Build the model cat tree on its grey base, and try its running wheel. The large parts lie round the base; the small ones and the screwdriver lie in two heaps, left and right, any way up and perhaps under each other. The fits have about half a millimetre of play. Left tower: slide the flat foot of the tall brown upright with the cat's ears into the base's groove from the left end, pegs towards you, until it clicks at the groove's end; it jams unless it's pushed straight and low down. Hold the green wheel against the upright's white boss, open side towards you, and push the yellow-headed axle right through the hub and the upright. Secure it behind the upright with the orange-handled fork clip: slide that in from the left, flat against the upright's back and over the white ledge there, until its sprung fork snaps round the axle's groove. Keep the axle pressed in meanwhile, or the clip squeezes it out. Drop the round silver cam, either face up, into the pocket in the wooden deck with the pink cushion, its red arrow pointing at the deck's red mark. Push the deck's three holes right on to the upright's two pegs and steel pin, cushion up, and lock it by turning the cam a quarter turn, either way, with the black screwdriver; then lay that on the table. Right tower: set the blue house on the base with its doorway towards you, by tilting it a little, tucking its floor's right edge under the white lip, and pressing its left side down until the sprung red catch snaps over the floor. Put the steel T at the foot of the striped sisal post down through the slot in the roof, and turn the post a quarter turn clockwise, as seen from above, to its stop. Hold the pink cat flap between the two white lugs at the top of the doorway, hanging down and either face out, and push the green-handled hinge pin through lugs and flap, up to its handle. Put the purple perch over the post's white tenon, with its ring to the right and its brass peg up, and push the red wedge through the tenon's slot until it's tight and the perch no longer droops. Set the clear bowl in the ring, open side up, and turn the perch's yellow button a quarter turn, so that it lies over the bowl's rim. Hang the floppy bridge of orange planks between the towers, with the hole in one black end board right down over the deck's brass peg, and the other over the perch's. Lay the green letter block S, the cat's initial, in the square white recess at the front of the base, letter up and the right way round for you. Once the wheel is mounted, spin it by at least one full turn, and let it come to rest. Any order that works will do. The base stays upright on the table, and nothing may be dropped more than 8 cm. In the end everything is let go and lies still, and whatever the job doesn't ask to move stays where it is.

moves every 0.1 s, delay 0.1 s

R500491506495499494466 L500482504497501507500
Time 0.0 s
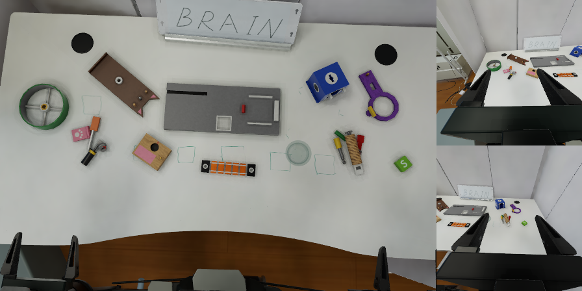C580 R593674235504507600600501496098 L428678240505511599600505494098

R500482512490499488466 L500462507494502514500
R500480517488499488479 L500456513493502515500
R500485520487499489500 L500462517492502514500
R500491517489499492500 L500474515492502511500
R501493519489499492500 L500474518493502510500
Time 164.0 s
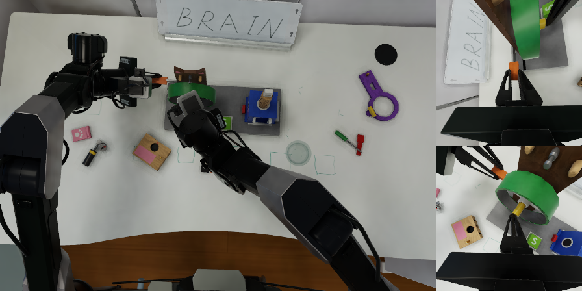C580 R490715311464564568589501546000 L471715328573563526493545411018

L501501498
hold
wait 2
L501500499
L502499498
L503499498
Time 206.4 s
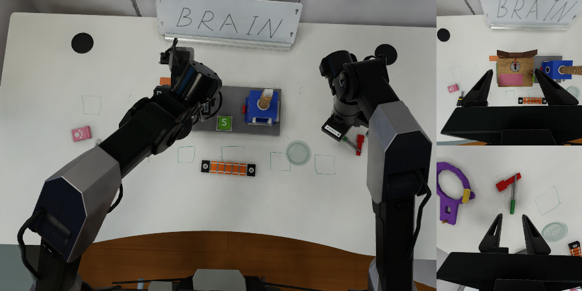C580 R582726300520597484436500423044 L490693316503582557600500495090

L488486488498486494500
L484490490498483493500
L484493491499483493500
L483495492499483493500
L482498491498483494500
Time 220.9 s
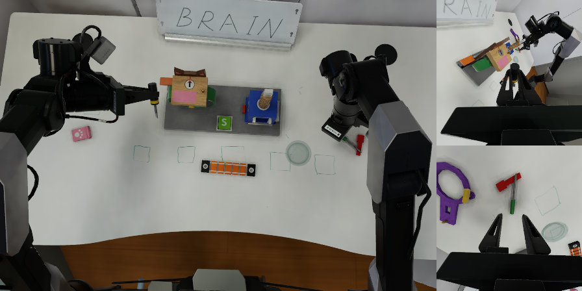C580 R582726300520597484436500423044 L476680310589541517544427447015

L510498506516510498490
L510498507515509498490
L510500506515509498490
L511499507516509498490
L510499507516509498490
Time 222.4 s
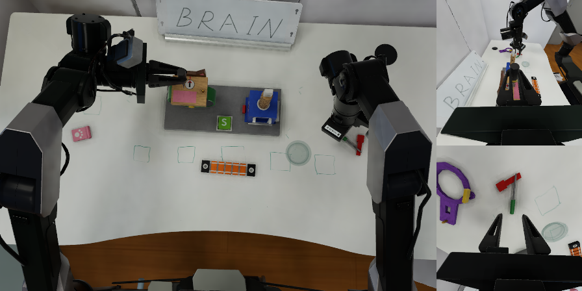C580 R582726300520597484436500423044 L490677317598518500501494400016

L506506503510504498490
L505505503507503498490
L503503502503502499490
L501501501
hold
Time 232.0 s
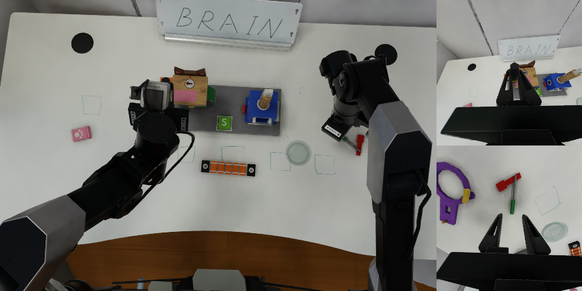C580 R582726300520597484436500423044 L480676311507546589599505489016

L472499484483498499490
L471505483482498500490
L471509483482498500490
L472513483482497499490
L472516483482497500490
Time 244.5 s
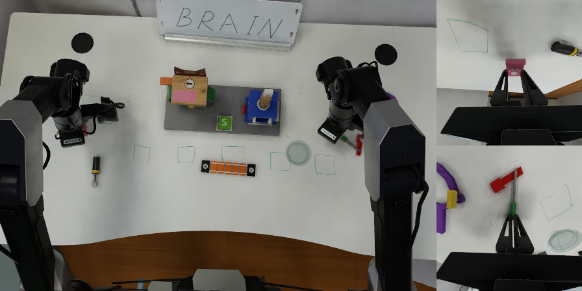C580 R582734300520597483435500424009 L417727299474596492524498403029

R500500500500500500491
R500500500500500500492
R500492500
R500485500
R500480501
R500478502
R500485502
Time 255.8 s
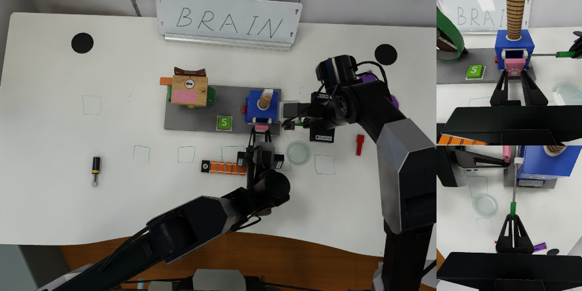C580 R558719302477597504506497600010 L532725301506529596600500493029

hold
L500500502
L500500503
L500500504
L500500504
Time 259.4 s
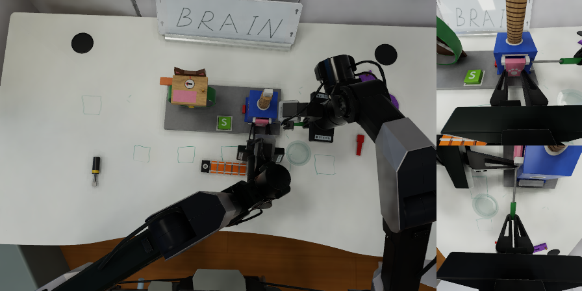C580 R558719302478597504507497600010 L532725305506530595600501494029

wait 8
R500499501
R499499501500500501491
hold
hold
hold
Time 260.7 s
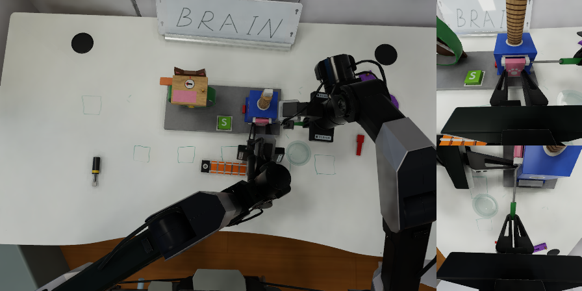C580 R558719302478597504507497600010 L532725305506529595600501494029

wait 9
R499500501
R497500501
R496500501
R496500499
R496500499
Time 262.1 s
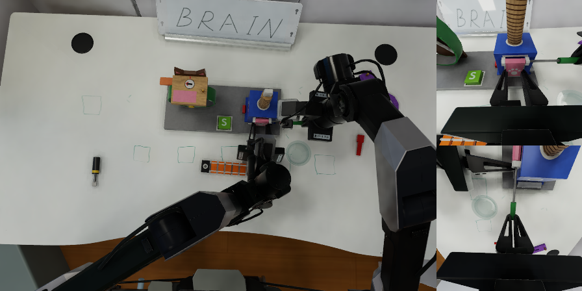C580 R557719303477597504507497600010 L532725305506529595600501494029

R497500500
R496500500
R495500500
R496500500
hold
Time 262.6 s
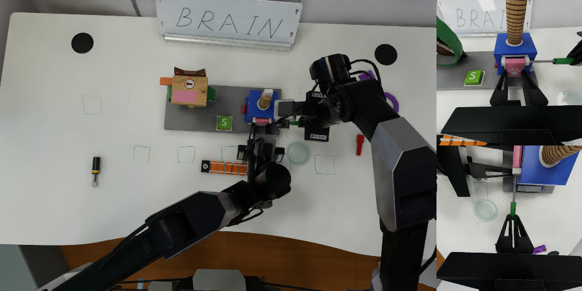C580 R555719303477597504507497600010 L532725305506529595600501494029

hold
hold
R497500500
R494500499
R493500499
R496500499
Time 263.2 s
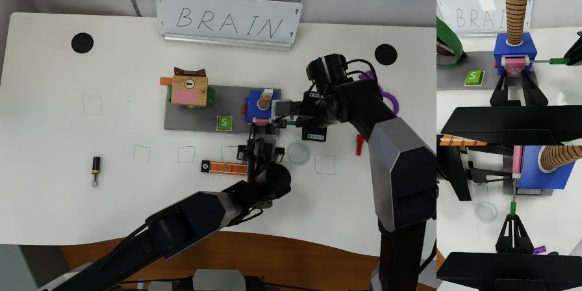C580 R554719303477597504507497600010 L532725305506529595600501494029

hold
hold
hold
R495500500
R490500500
R487500500
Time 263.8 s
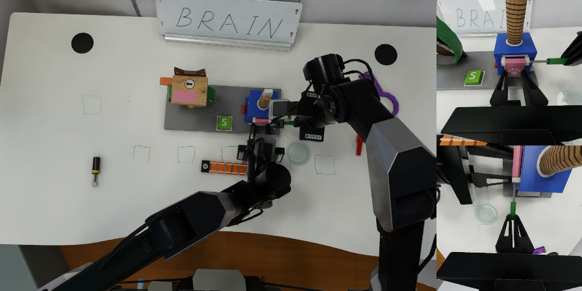C580 R552719303477597504507497600010 L532725305506529595600501494029

R488500500
R490500500 L501500499
R491500500 L502500499
R492500500
R492500500
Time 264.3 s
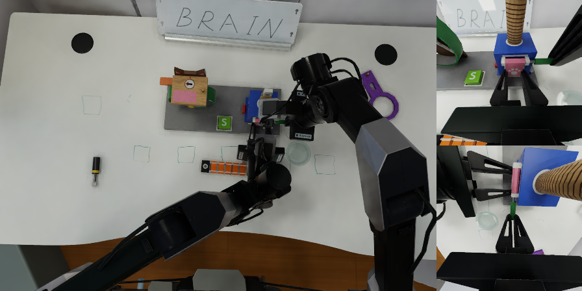C580 R547719303477597504507497600010 L532725305505529595600502494029

R492500500
R491500500
R494500500
R496500500
R496500499
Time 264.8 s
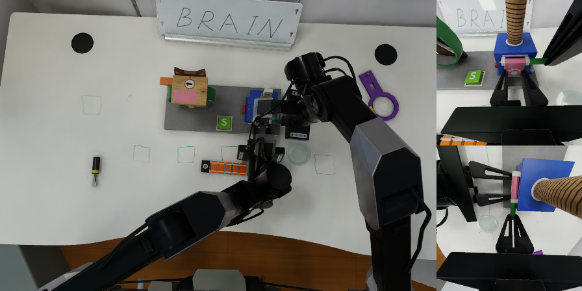C580 R545719304478597504507498600009 L532725305505530595600502494029

R496500499
R496500499
R496500499
R496500499
R496500500
R497500499
R497500499
R497500500
R497499501
R497500500
R498500500
R498500500
R498500500
R498500500
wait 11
R499500500500500500514 L500501500500500500514
R499500500500500500510 L500500500500500500510
R500500500500499500507 L500500500500500500508
R510500503 L498501501
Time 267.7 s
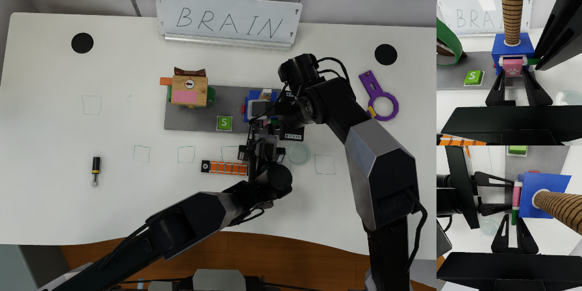C580 R542719303476597504505498600019 L533725305505529595600502494038

R509500502 L497501501
R506500501 L498501501
R515495501 L498498491
R524488501 L498495481
R530484501 L500492475
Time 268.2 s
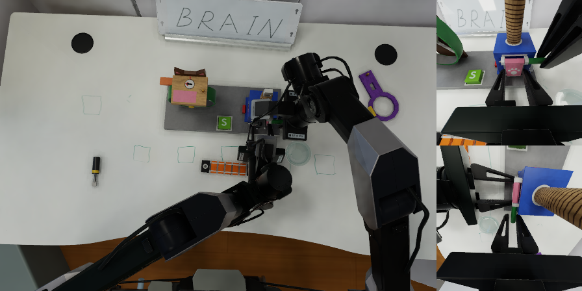C580 R545718303477597503505498600019 L532725303505529595600502494038

R529481500 L502489474
R524489501502509501540 L496491481499508501527
R521496503503517502540 L490496488497515503527
R520501503504519502540 L484498493496517504515
R520501503504519502540 L480497497496516504500
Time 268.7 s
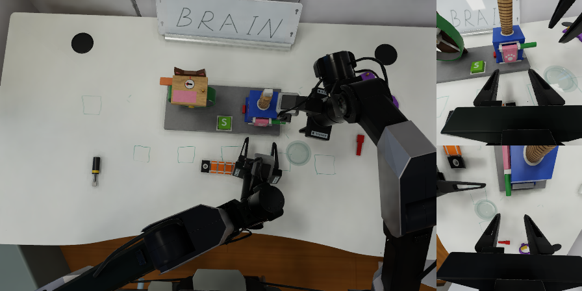C580 R557715304476597509520496598058 L531724293518533593598505479064

R520501503504519502533 L480496497496516504500
R521501503504519502517 L480496496496517504500
R521501503504519502500 L480497496496516504500
R521501504504519501500 L480497496496516504500
R521501504504519501500 L481497496496516504500
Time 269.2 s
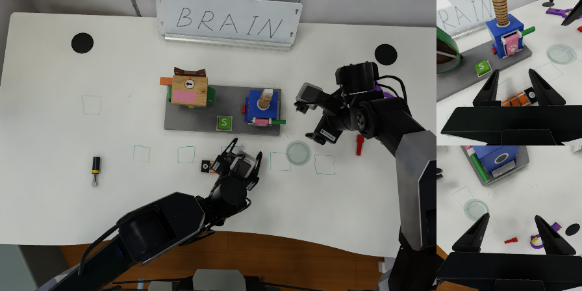C580 R566717306478595523552491585097 L524725290544542579585510448064

R521502504504519502500 L481497497496516504500
R521502503504520502500 L480497497496516504500
R521503503504520502500 L480497497496515504500
R520503503504519502500 L480498497496515505500
R521503503503519501500 L481499496495516505500
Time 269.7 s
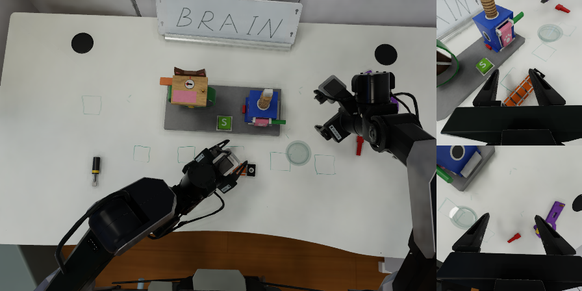C580 R575718309485592537578489561097 L517725286563551559563511423064

R521503503503519501500 L481498496495516504500
R520503504504519502500 L480497497496516504500
R521503504504519502500 L480497497496516504500
R521503503503519502500 L481497498496515504500
R520504503503519502500 L483497499496515504500
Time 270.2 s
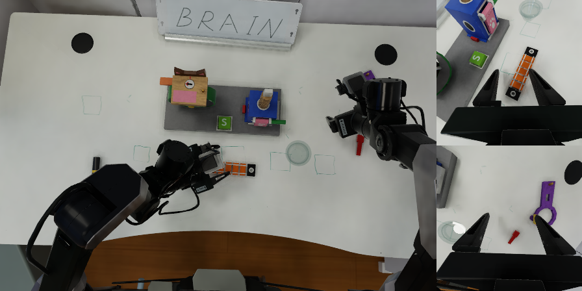C580 R585720311496589546595489530097 L509726282572562531533508406064

R520504503504520501500 L484497499496516504500
R520505503503519501500 L483497499496516504500
R520506503503519502500 L483497499496515504500
R521507503503519502500 L483498498496515504500
R521507502502519502500 L484498497496516504500
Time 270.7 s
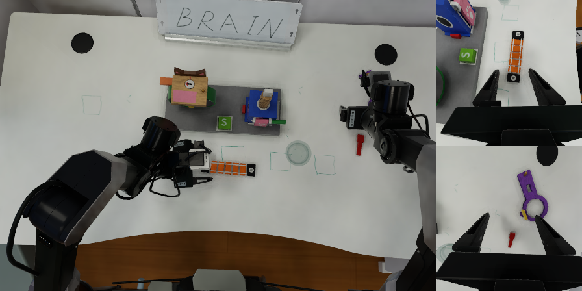C580 R594721313509585551600492495097 L501727279572569503502502400064

R521507502502519502500 L490498501497509503500
R520506503503519501500 L496499504
R519506503503518501500 L499501501
R515506503502515501500 L499502499
R514504503502512501500 L499502500
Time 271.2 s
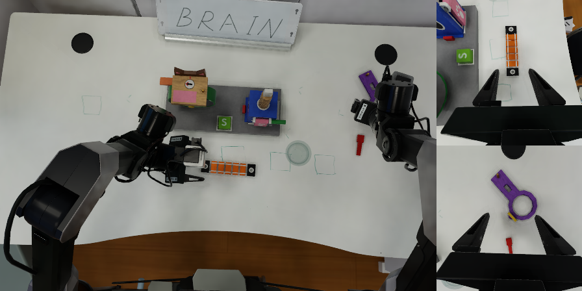C580 R604724314523583550593496463097 L498725279570571493490500400064

R508503502501506501500 L499502500
R508503501500506500500
R508502501501508500500
R509502501501508500500
R509503501501508501500
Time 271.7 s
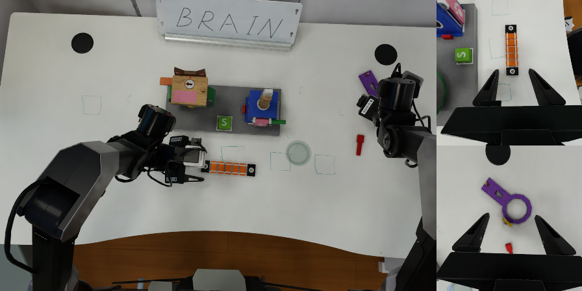C580 R607725316529582549587499451097 L498726279570571493490500400064

R509503501501508501500
R507503500500505500500
R504502499
R502501499
R502500499
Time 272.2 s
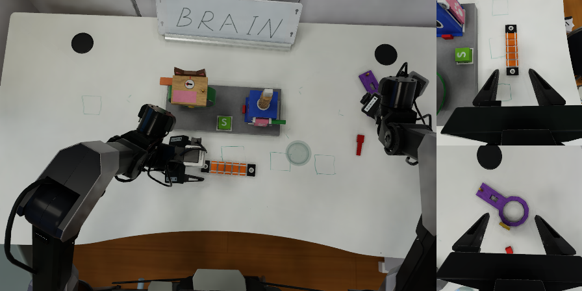C580 R610725316532582548583500444097 L498726279570571493490500400064

R502500499
hold
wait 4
R502510501
R503520502
R503524501
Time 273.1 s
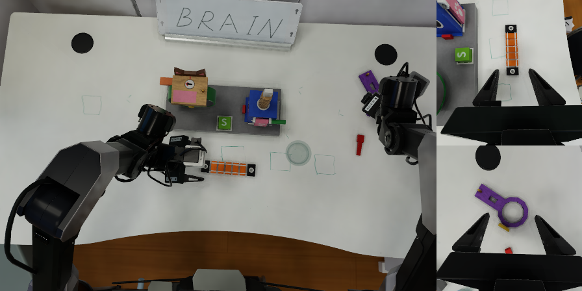C580 R611727317533581548583500444097 L498726279570571493490500400064

R502523500
R501514500
R500506500
hold
hold
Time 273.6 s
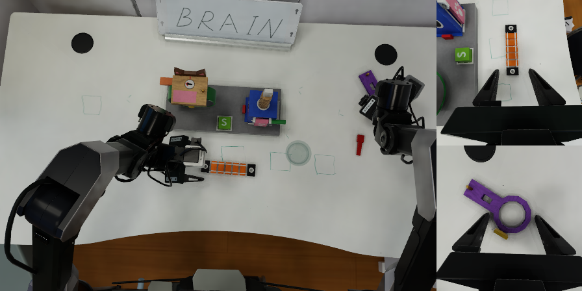C580 R612733317533582547582500443097 L498726279570571493490500400064

R499501500500499500460
R499500500500499500460
R499500500500500500460
R499500500500500500460
R499500500500500500460
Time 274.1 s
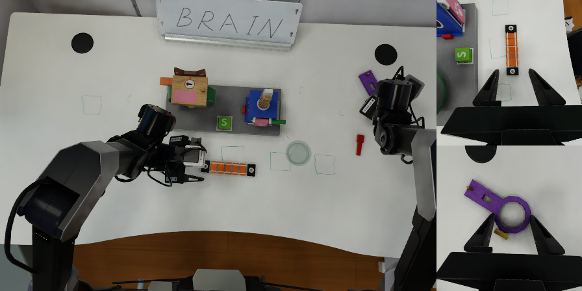C580 R612733317533582547582500443074 L498726279570571493490500400064

R500501499500500500460
R500493500
R500485500
R500479500
R500475503
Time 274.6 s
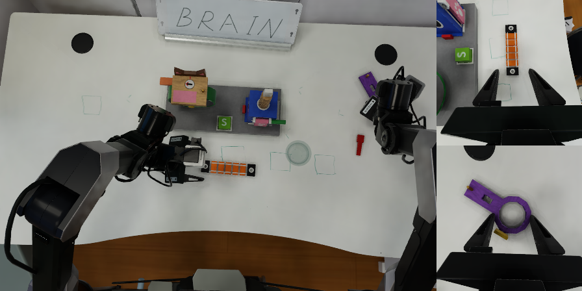C580 R612732316533583545582499443074 L498726279570571493490500400064

R499481504
R500490503
R500496501
R500498500
R500498500
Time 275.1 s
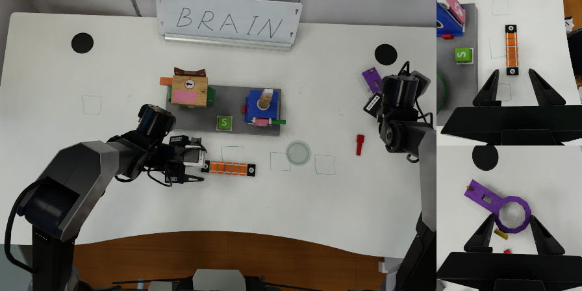C580 R612727317533582547582499443074 L498726279570571493490500400064

R500498501
R500498501
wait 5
R487480499500494500490
R475460498500488500490
R465445500503484500490
R460442501504482501490
R458449498503481501490
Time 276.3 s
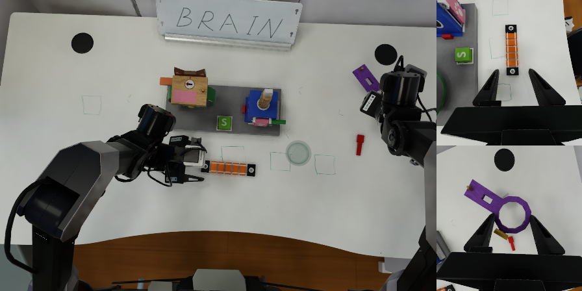C580 R602714316525583550591499458074 L498726279570571493490500400064

R458453498502480500490
R457458498502480500490
R457461498502480500490
R461469498502482500490
R464475498501484501490
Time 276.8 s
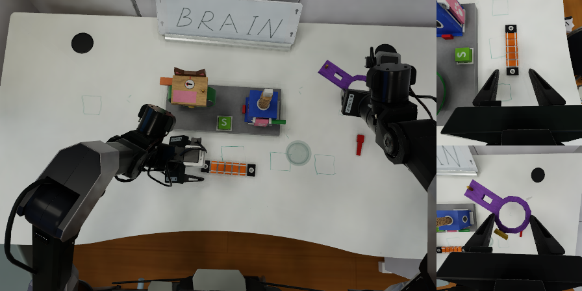C580 R582695315506582557600499491074 L498726279570571493490500400064

R472482498501487500490
R471485498501487500490
R467486497500485500490
R472489498500487500490
R472492499501488500490
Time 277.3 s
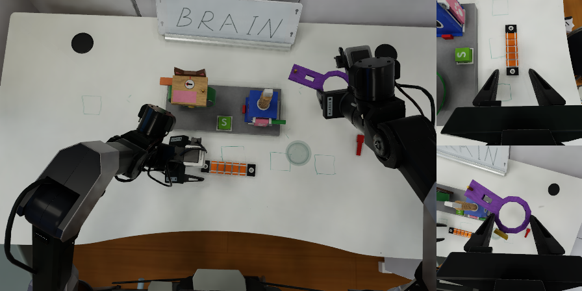C580 R566686314491582557599499516074 L498726279570571493490500400064

R472496497500487500490
R472498497499487500490
R484500499499493500490
R487504500500495500490
R487507499500494500490
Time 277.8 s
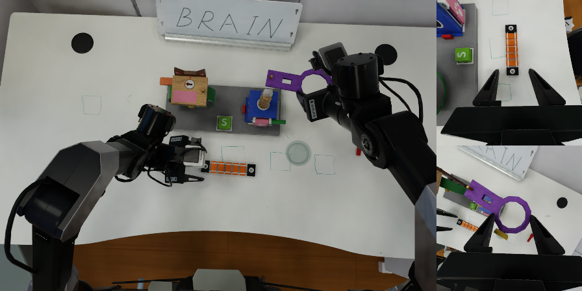C580 R556683313481581555594499533074 L498726279570571493490500400064

R485507499499493500490
R488507499499495499490
R490506499499496499490
R491505499499496500490
R492505500500496500490
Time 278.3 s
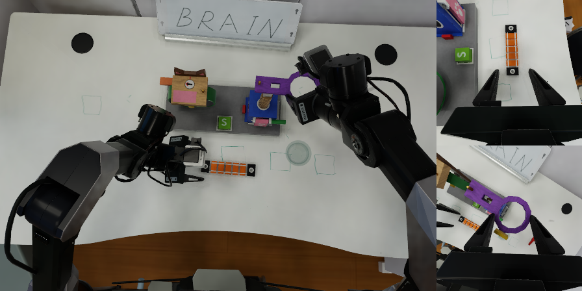C580 R550685313477582553591499541074 L498726279570571493490500400064

R492505500500496500490
R492505499499496500490
R495504499
R497503500
R498503500
